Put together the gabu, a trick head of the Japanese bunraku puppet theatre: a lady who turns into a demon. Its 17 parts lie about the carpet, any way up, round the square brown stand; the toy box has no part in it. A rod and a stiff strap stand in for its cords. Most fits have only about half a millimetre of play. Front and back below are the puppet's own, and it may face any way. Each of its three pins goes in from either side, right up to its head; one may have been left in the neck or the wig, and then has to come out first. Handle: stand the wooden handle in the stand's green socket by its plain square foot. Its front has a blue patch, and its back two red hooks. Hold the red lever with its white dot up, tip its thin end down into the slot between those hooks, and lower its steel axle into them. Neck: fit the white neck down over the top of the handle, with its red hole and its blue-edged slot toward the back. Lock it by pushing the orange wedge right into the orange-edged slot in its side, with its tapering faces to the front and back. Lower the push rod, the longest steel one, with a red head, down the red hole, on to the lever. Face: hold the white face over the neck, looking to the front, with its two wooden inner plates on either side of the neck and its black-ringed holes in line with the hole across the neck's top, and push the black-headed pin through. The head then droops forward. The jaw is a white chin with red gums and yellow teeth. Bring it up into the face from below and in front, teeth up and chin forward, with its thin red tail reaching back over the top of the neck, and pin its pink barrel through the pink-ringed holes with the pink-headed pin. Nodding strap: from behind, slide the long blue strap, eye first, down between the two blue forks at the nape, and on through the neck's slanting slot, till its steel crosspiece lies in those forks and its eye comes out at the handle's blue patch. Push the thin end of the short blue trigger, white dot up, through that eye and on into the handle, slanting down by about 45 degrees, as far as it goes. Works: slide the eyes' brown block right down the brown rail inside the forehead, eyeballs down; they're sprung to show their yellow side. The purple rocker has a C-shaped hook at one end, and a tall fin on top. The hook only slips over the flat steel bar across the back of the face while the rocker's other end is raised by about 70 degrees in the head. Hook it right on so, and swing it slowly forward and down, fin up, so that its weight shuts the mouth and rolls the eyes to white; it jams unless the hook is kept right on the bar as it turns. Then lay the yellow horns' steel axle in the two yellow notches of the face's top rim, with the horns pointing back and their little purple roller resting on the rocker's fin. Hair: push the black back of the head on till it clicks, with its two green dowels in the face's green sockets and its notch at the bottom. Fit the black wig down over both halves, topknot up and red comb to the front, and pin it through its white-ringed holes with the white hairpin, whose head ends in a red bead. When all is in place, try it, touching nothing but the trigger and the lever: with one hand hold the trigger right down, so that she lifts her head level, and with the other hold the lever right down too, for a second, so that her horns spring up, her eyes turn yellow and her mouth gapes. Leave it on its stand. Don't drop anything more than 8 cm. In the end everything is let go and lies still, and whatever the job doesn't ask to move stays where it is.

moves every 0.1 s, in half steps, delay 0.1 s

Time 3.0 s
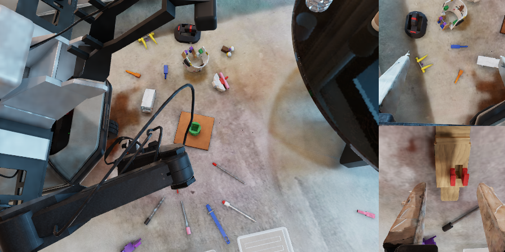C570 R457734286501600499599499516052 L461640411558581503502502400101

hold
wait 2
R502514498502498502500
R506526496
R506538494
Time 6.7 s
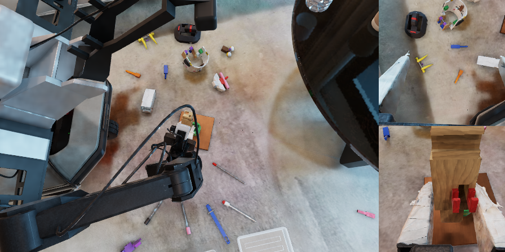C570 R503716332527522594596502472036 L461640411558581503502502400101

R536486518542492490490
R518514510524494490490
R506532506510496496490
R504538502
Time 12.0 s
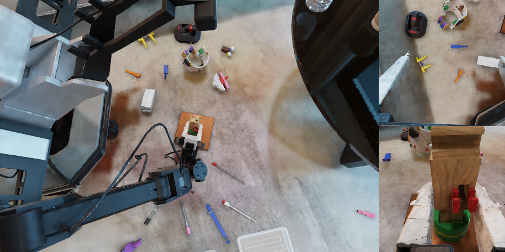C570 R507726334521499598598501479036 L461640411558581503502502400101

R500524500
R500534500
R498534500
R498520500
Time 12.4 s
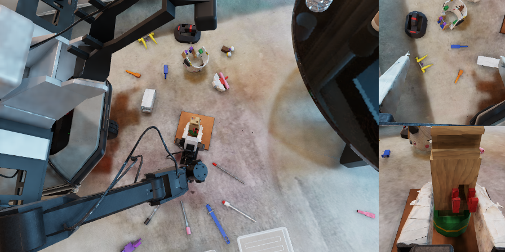C570 R507730334522500598598501478036 L461640411558581503502502400101

R498512498
R498506498
R500504500
R500504500
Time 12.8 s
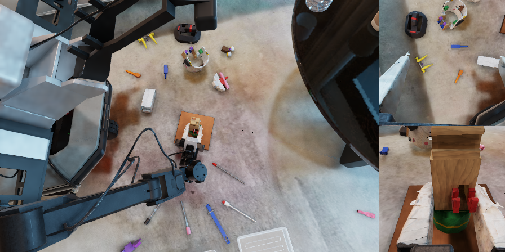C570 R507731334522500598598501478036 L461640411558581503502502400101

hold
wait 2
R498498502
R498496504500500498490
R500496504500500498514
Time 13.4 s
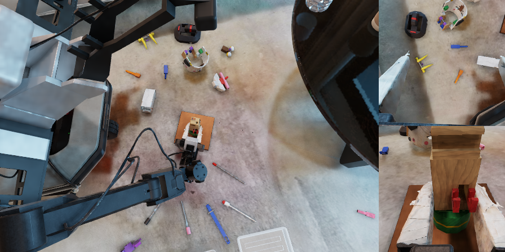C570 R507731334522500598598501478036 L461640411558581503502502400101

R500496504502500498507
R500496502
hold
hold
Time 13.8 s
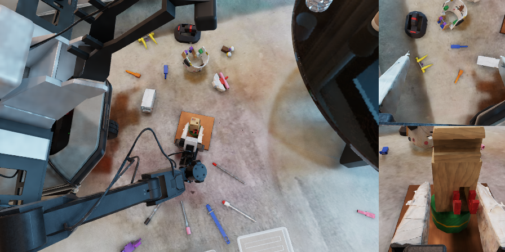C570 R507731334522500598598501478043 L461640411558581503502502400101

R500498504
R502498502
R498498484
R494500466500500502500
R489504454
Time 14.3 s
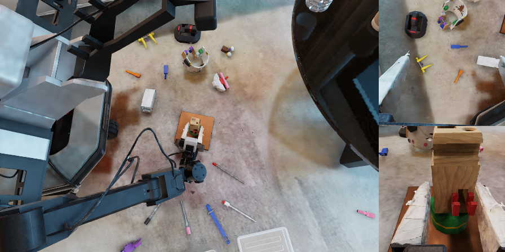C570 R506731333522498598598501478043 L461640411558581503502502400101

R491506448
R498502468
R500502486
hold
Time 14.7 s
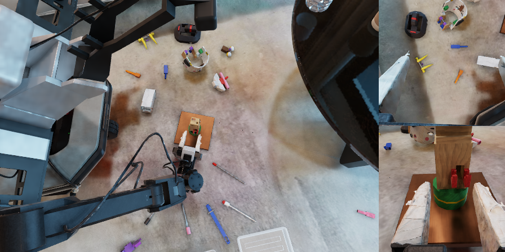C570 R505732326523500597597501477043 L461640411558581503502502400101

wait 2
R502504492496500502500
R502508484492502504500
R506512468478504510500
R508516456466506514500
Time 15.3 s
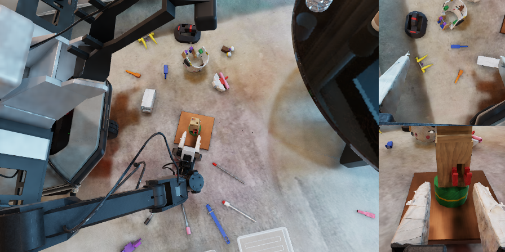C570 R504733324523507597597502477043 L461640411558581503502502400101

R502510458450506519481
R490508464438504519481
R468504476434496519490
R456504486434490517500
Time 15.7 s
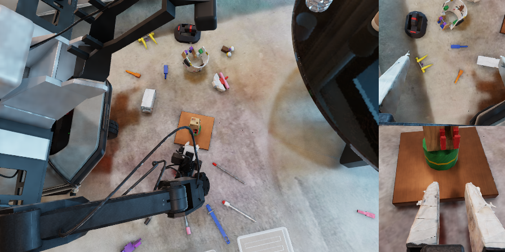C570 R504737315524549584596500472024 L461640411558581503502502400101

R448504491434484515500
R446504489434480513500
R450498483436478511500
R456492478438474509500
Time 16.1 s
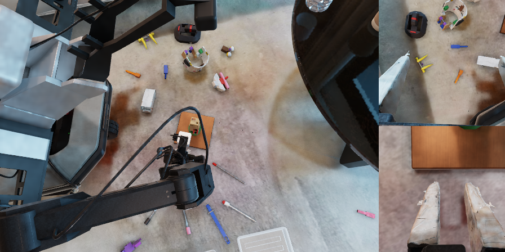C570 R494740310511585551599498483024 L461640411558581503502502400101

R466482472438474507500
R474474468436474505500
R484462464436474501500
R492454460438474499500
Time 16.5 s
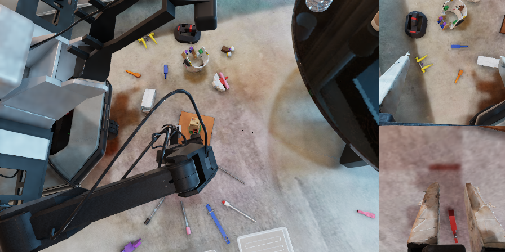C570 R487736301502600506600498502024 L461640411558581503502502400101

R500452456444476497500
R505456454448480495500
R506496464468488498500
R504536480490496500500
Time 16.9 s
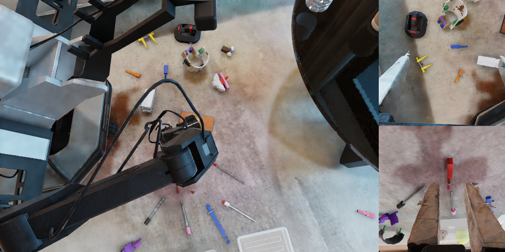C570 R488729292506596472599498516024 L461640411558581503502502400101

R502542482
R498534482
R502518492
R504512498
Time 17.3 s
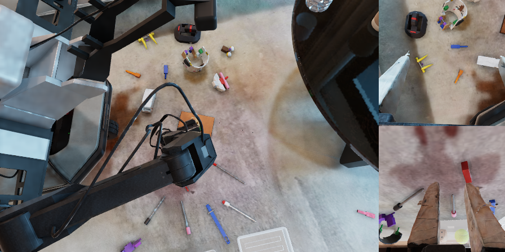C570 R487735289506595470599499516024 L461640411558581503502502400101

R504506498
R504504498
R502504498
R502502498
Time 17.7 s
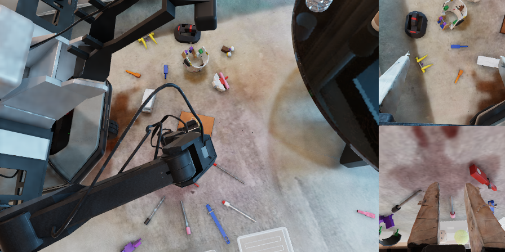C570 R488735289506595470599498516024 L461640411558581503502502400101

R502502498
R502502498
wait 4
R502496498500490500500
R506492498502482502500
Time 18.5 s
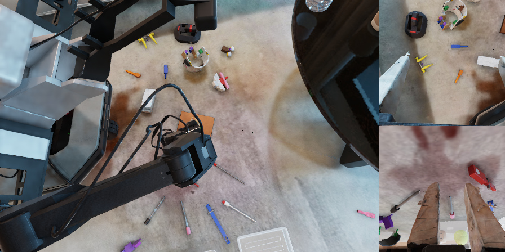C570 R489736290507595471598498519024 L461640411558581503502502400101

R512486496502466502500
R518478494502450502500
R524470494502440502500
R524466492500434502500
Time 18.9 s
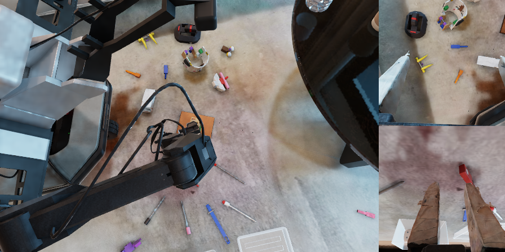C570 R492733289514596475585501553024 L461640411558581503502502400101

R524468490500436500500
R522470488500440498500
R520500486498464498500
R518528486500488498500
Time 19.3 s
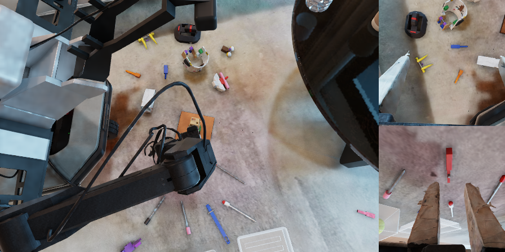C570 R497728287523596482556502582024 L461640411558581503502502400101

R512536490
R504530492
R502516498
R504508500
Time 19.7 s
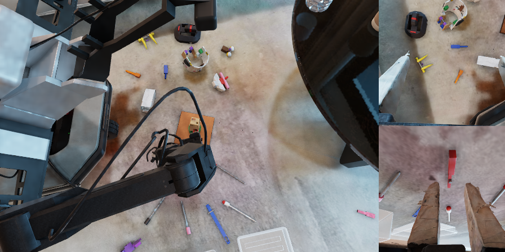C570 R498734286523596483555502583024 L461640411558581503502502400101

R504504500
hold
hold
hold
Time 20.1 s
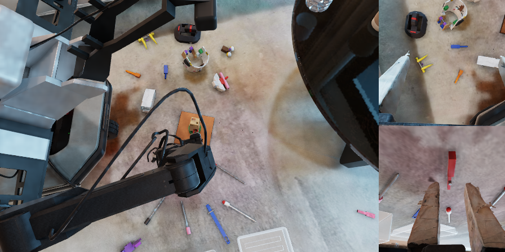C570 R498734286523596483555501583024 L461640411558581503502502400101

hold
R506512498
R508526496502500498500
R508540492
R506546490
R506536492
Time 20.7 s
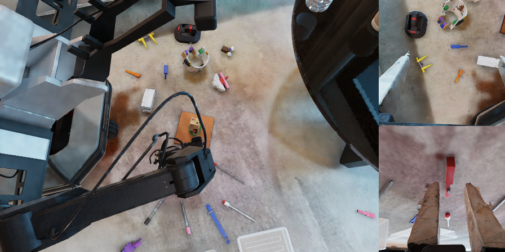C570 R501741285525596484555500583024 L461640411558581503502502400101

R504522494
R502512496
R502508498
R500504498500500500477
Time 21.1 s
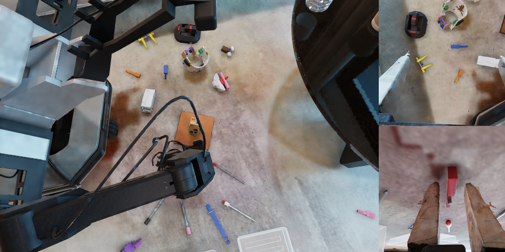C570 R502744284525595484556500583024 L461640411558581503502502400101

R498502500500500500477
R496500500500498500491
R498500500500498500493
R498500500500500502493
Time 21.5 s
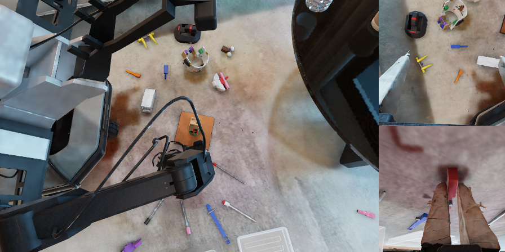C570 R502744284526595484555499583008 L461640411558581503502502400101

R498500500500500502493
hold
hold
hold
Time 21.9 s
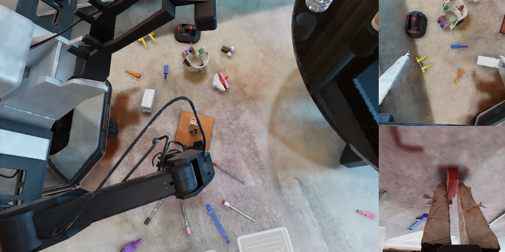C570 R502744284525596484555500583008 L461640411558581503502502400101

hold
R500484500 L508496498494498506500
R498468502 L516494494490496514500
R500442528512496500493 L542490482480494528460
R503424556526492500493 L560490475476490542460
R501414594548484501493 L584498457471494554460
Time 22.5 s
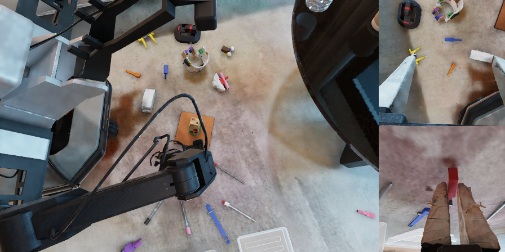C570 R500736288523597492552494585008 L468639409542591497509492401069

R501446566534490500493 L558502469482498536460
R502478520510496498493 L526504490496500512467
L498500498498500502482
R496500500 L498500498498500500494
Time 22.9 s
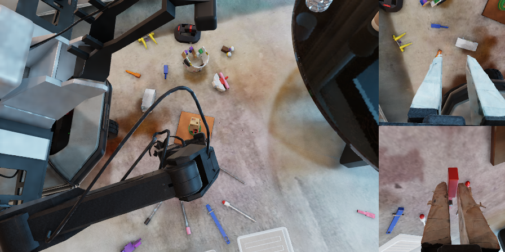C570 R501729297524597509549480585008 L475639405528595490512486402024

hold
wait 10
R494494512508498500493 L502500498
R490488524516496502493
R492490518510496502493
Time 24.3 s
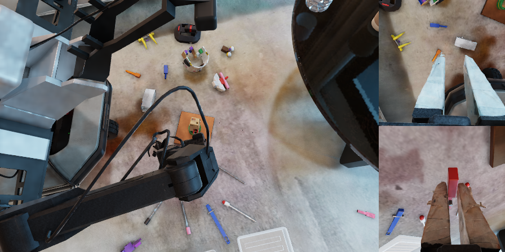C570 R500729298523597512548478585009 L475639405528595489512485402023

R500494508
R506494506
R504494504
R506496504
